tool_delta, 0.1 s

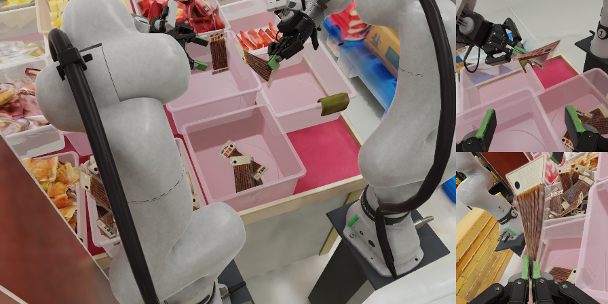R 126 788 864, -58 20 -79, -58 57 58, 7. L -55 742 849, 92 39 4, -1 11 -99, 83. Camera 1113, 0 82 58, 100 0 0

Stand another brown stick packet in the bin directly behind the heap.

R527495501504506491493 L500498495502508508501
